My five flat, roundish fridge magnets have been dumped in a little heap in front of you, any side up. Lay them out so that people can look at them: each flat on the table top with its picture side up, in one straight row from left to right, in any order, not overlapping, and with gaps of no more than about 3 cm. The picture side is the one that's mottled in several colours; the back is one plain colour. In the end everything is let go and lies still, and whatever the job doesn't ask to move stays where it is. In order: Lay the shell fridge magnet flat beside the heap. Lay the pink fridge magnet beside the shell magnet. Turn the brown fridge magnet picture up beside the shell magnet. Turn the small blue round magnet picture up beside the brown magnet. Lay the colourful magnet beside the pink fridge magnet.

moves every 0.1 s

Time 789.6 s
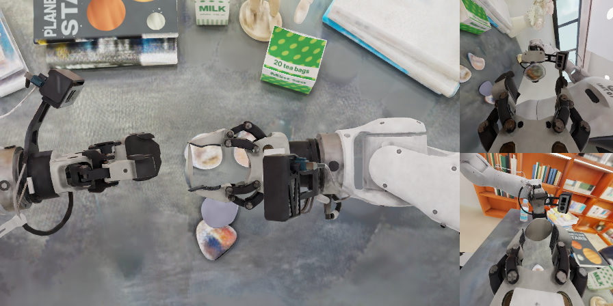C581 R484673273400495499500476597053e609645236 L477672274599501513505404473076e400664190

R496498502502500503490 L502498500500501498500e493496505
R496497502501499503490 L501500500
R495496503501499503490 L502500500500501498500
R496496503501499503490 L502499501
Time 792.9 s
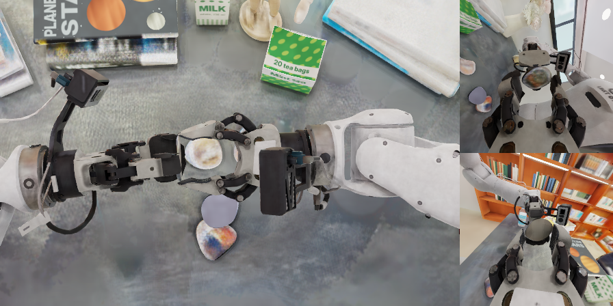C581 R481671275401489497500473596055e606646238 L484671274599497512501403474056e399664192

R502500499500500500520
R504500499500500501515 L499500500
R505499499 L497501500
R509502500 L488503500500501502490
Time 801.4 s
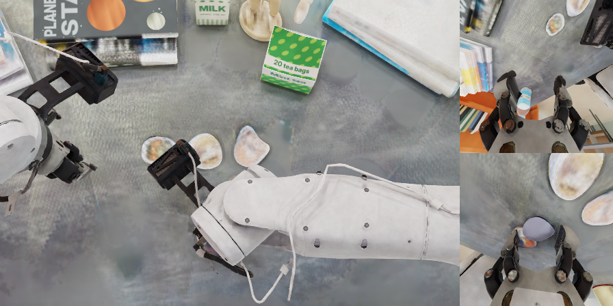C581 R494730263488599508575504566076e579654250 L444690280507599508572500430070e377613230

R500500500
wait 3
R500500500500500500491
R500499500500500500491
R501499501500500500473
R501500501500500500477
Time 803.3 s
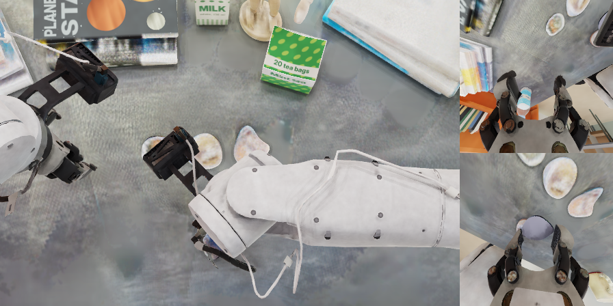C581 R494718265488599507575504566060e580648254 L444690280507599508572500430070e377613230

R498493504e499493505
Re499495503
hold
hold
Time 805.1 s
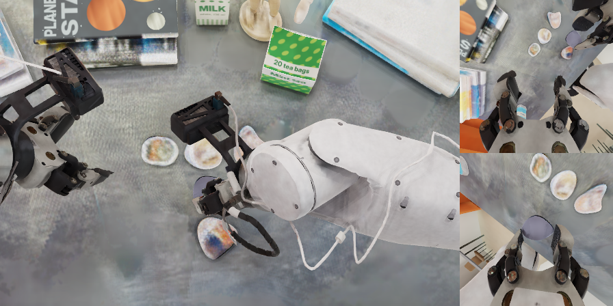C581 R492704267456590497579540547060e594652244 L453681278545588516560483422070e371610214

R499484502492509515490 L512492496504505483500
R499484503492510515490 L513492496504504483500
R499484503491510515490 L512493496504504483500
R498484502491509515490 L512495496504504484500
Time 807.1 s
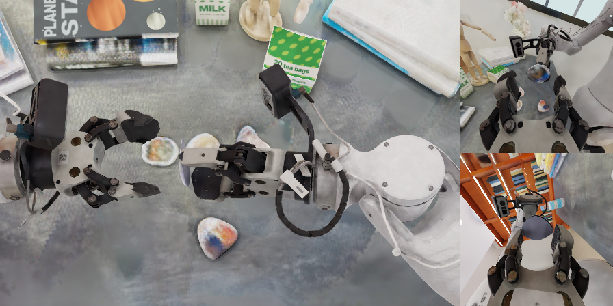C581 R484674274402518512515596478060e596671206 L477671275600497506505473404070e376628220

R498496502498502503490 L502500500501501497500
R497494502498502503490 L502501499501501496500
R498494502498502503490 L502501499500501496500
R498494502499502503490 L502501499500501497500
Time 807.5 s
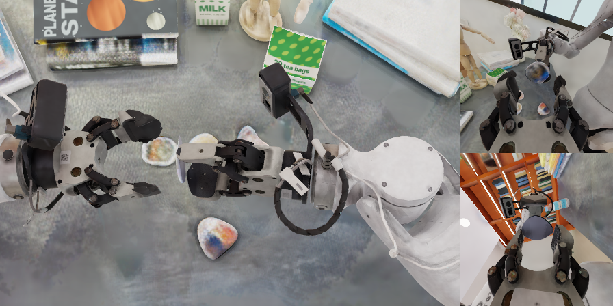C581 R483671274402515514511596475060e595672205 L478671275600492505503473404070e377630221

R499497501 L502501500
Le502497506
Le501496505
hold
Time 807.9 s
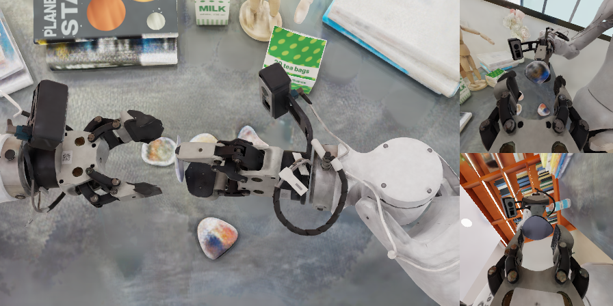C581 R482671274402514514510596475060e594673205 L478671275599491505502474404070e378629222

hold
hold
hold
hold
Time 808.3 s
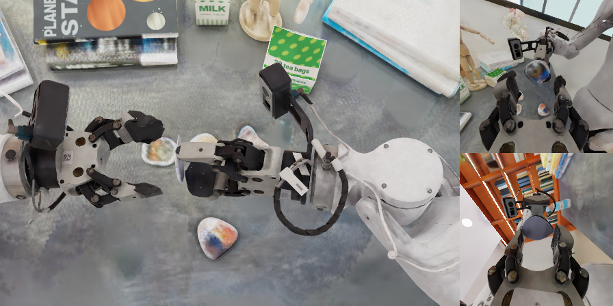C581 R482671274402514514510596475060e594673205 L478671275599491504502473404070e378629222

hold
hold
L505499499
L508498499501500499500
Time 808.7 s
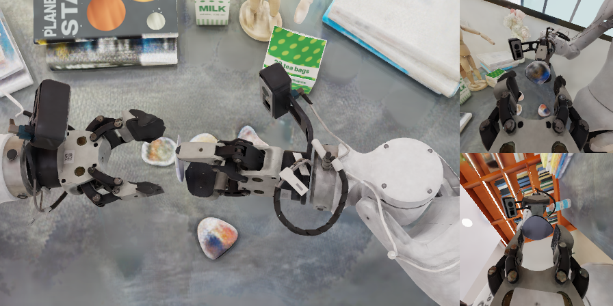C581 R482671274402514514510596475060e594673205 L479671275599491505502474404070e378629222

L508497498
L507499499
L508500499
L507500499
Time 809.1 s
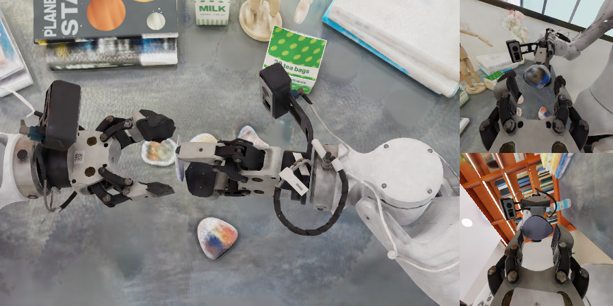C581 R482671274402514514510596475060e594673205 L482671275599490505502474403070e379630223

L506499499e502496507
L506500499e502495507
L505499499500500500467
L502499499500500500467
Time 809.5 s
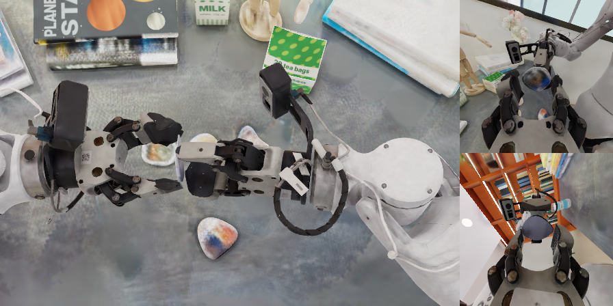C581 R482671274402514515510596475060e594673205 L484671275599490505502474403057e379629225

L501500499500500500478
L500500499500500500484
L500500499500500500484
L500500499500501500484
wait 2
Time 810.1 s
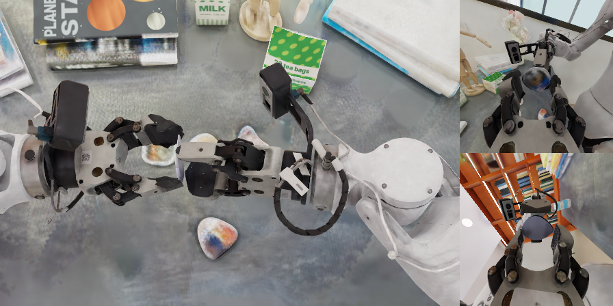C581 R482671274402514515510596475060e594673204 L484671275599490505502474403054e379629225

hold
hold
R500500500500500500520
R501500500500500500520
R503500500500500500515 L499500501
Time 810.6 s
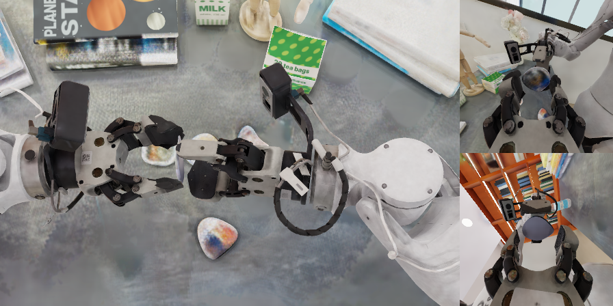C581 R483671274402514514510596475077e594673204 L484671275599490504501474403054e379629225

R506500500 L498500501
R510502500 L489501501500499501490
R512504500 L480503501500499502490
R512508499502498498500 L476508503499499509490
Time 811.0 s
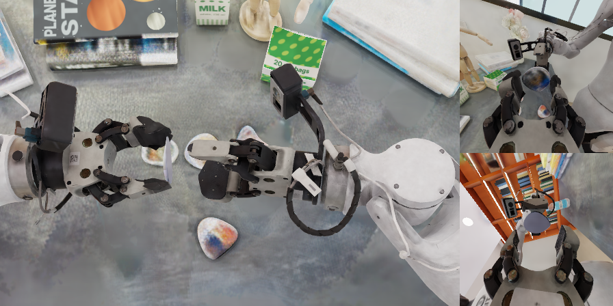C581 R486671274402513514510597476078e597671204 L479672275600493504502474403054e378627224

R512511498504495495500 L477513505499499515490e490479495
R511513499506494492500 L480513506500500517490e491478496
R509513499507493492500 L482515506501500518490
R508513499507492492500 L483516506501500518490
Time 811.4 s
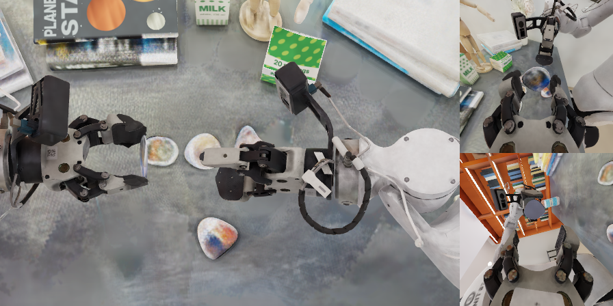C581 R490676273403522506521597485078e601668207 L471679277598518504509475404054e375620221

R509513499507492491500 L484517507500500518490
R508513499507493491500 L486517507500500518490
R508513499508493491500 L486517507500499518490
R508513498508492492500 L486518507500499518490
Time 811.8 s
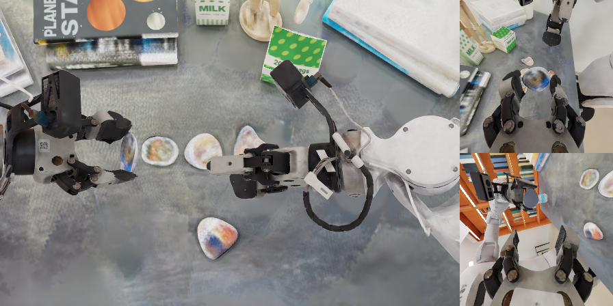C581 R493682272406534499534594498078e604665212 L465687279590544504516477404054e374616221

R508513498507492492500 L487518507500500518490
R507514499507493491500 L488518508501500518490
R507514499507493491500 L489518507501500518490
R507513498507492492500 L490518506500500518490
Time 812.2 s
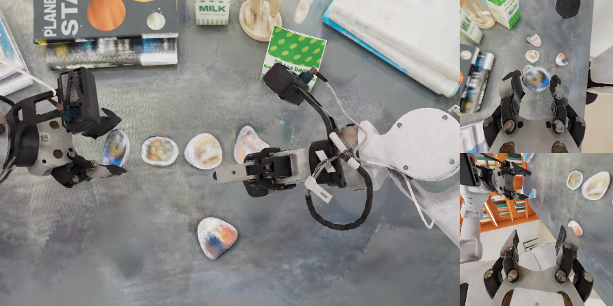C581 R496687271411545493544589512078e605662217 L459695282574567504521483404054e374614223

R507514498507492492500 L491519506500500518490
R507514498507492491500 L492519506500501518490
R507514498507492491500 L492520505499501518490
R506513498508493492496 L492520505500500518490
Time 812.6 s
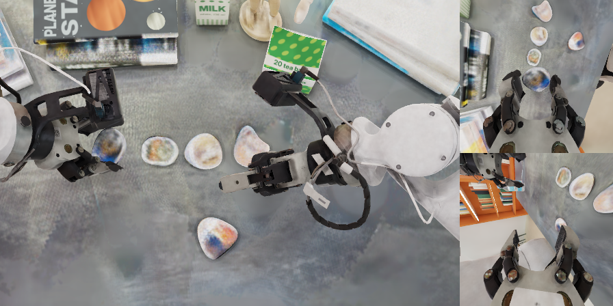C581 R499693270418556489552581526078e606660221 L455704284553584504525488404054e377614229

R506514497508493492500 L492521505500500518490
R505514495507492491500 L494521503499501518490
R504514495507492491500 L495522503499500518490
R502513495507492492500e496500507 L495523503500500519490
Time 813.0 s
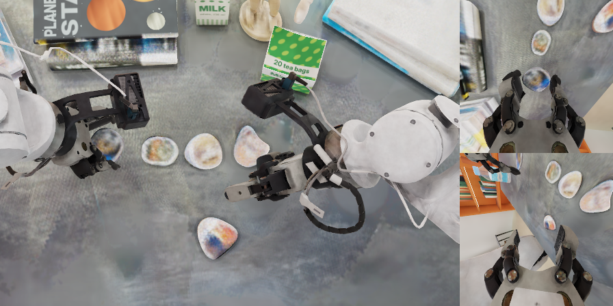C581 R501699269427567487558571540075e605659224 L452713286529596503528495404054e383615237

R501513494507492492500 L495523502500500519490
R500512494507492492500 L497523502500501514490
R500512494507492492500 L498523502500501510490
R499512493507492492500 L497525499499500506490
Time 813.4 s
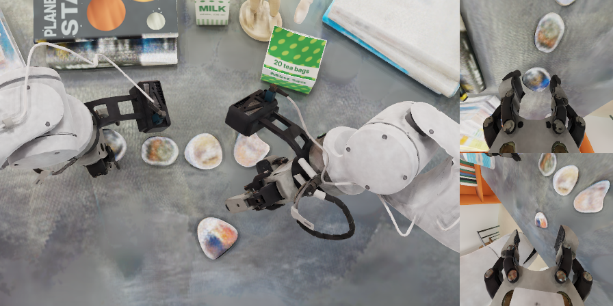C581 R502705266437577487561559553075e604659227 L451722287510599504527501404054e390619244

R499513492507491492500 L499525498e507517502
R498512492507492492500 L499520499e504515498
R497512492507492492500 L500515498
R496512491507492492500 L501507499500499499516
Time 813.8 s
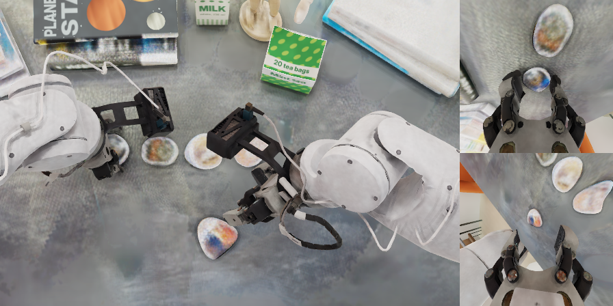C581 R501710264448585489561546565075e601658230 L451729287509600503527500404055e392623245

R496512492507492492500e494494515 L500502499500499500516
R495511491507492492500e493493517 L500498500500500500513
R495510493508492491500 L500497499
R494510491507491492500 L499484500
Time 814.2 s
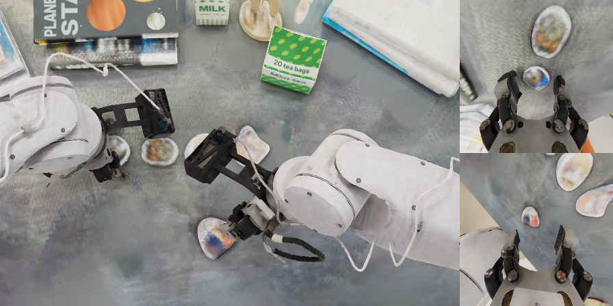C581 R500715260460591493558532575075e598657235 L451728286509600503527500404068e392623245

R493510491507491492500 L497471500
R494509492506493492500 L496463501
R493508492506493493500e487492518 L494462498
R496506494505495495500e492490517 L495473499
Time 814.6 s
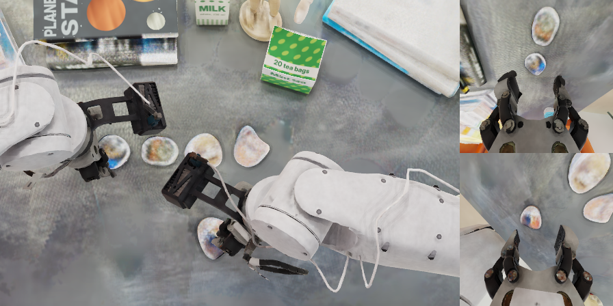C581 R497718257470595497552519583075e593656240 L449715285509600503527500404068e387617242

R497506496505494494500 L493473498
R495507495506494493500 L490469495
R495505495504495495500 L491474498e488493486
R495505494504495495500e487490516 L491474497e488494486
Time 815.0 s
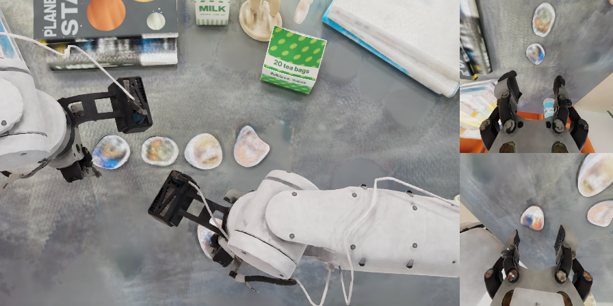C581 R496721255477597501547510588075e588655245 L446705284509600503527500404068e382613237

R496506496506495494500e485487519 L491473494
R496505496505494494500 L492474496
R497504498503496496500 L493478498
R498503499502498498500 L493482498
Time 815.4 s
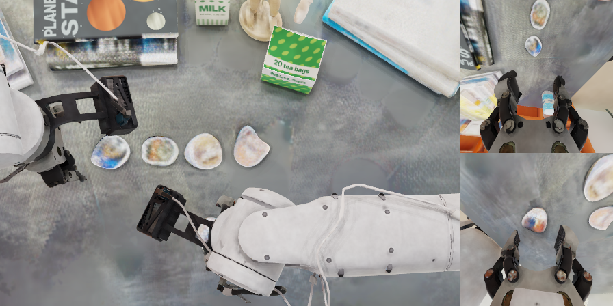C581 R494723253483598505542502591075e583652250 L443696281509600503527500404068e379610233

R499503498502499498500e493490511 L494485499
R499503499e492487513 L496488499
R499502501502498498500 L496490499
R500502501 L497491499
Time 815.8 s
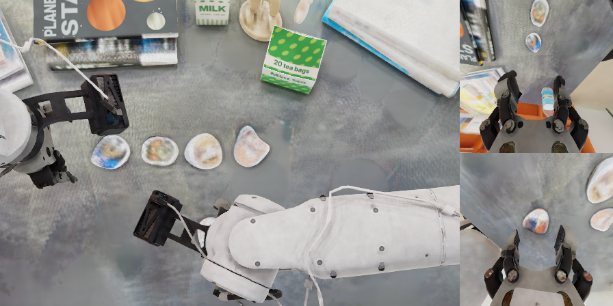C581 R493723252484599507541500591075e581648253 L441691281509600503527500404068e377608231

L498494500
R499502499e495492507 L499497500
R498503498e493492508 L499499500
R499503499 L499499500
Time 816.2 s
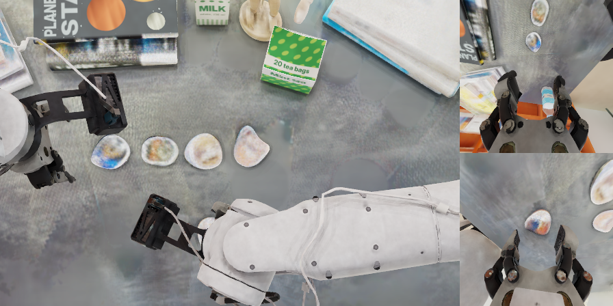C581 R492724252485599507540500591075e579647255 L441690281509600503527500404068e377607230

R499503499
R498503498
R499502499 Le500494500
Re497496503 Le500494501
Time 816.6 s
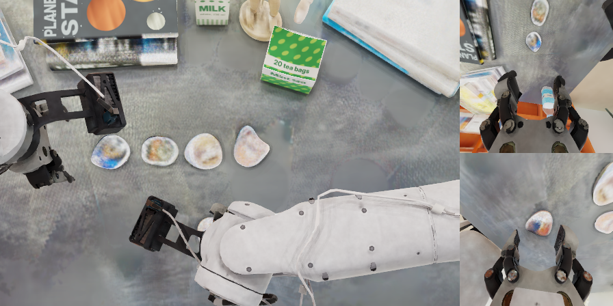C581 R492725251485599507541500591075e578647255 L441690281509600503527500404068e377607230

Re498495503
hold
hold
hold
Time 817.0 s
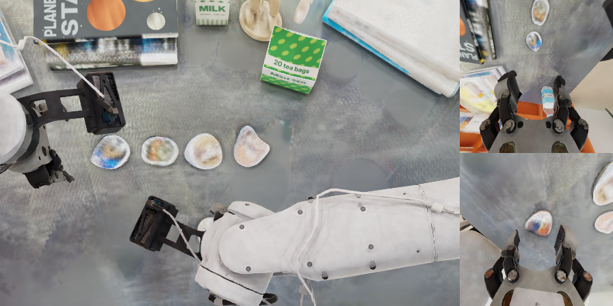C581 R492725251485599507540500591075e578646256 L441690281509600503527500404068e377606230

hold
hold
hold
R500503500
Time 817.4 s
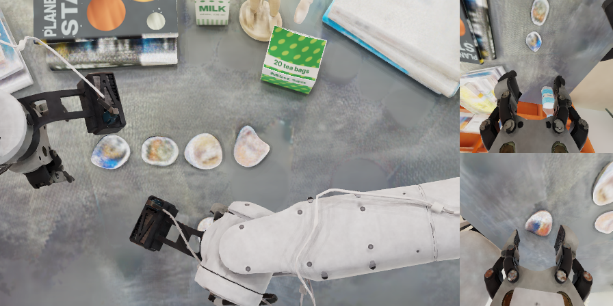C581 R492725251485599507541499591075e578646256 L441690281509600503527500404068e377606230

R500505500
R500505499
R500506499
R499507499
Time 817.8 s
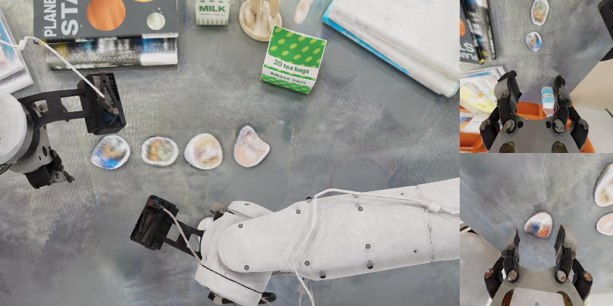C581 R492727251485599507541499591075e578646256 L441690281509600503527500404068e377606230

R500506499e497498502
R500505499e497498502
R501505501
R500505500
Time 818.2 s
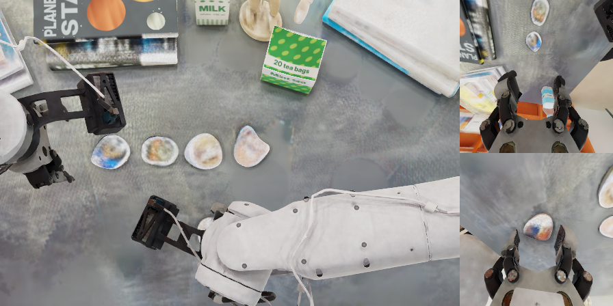C581 R492729252485599507541499591075e577646256 L441690281509600503527500404068e377606230

R500504499
R500503499
R500503499
R500504499
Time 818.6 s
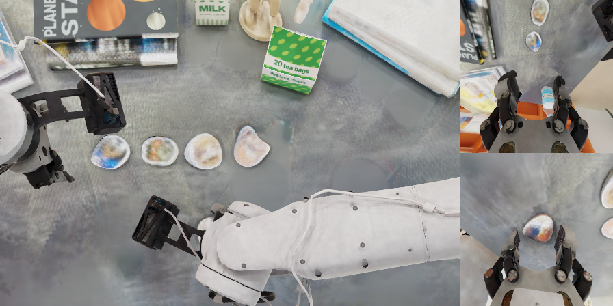C581 R492730251485599507541499591075e577647256 L441690281509600503527500404068e377606230

R499503499
R500503499
R500503499
R500504499
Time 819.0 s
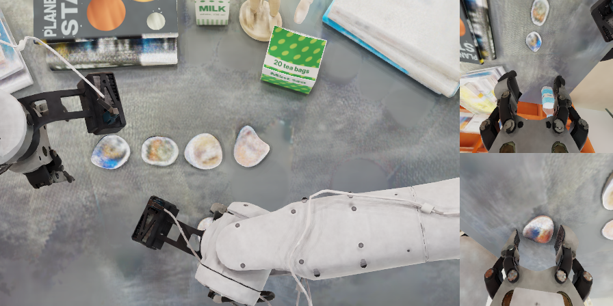C581 R492731252485599508541499591075e577647255 L441690281509600503527500404068e377606230

R500500500
R500500500
hold
hold
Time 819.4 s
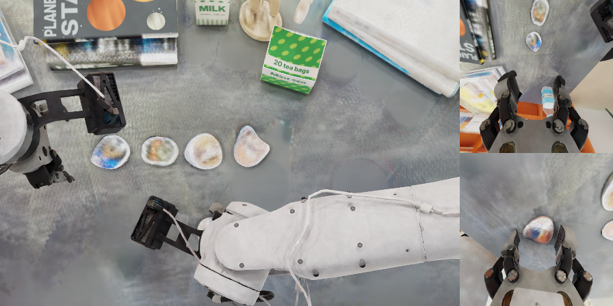C581 R491731252485599507541499591075e576647255 L441690281509600503527500404068e377606230

R500500500500500500490
R500499500500500500490
R501500500500500500473
R501500499500500500477
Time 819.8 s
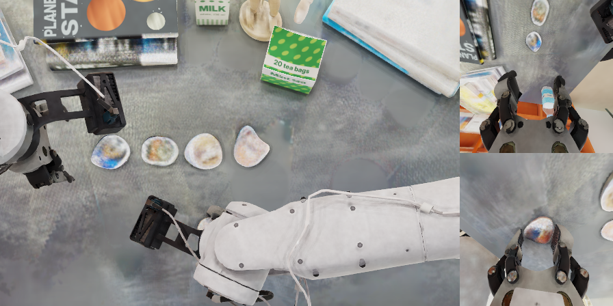C581 R491730252484598508541499591059e577647256 L441690281509600503527500404068e377606230

R502501499500500500486
R501501499500500500486
R501501499500500500486
R501496499
R501492499
R500480503
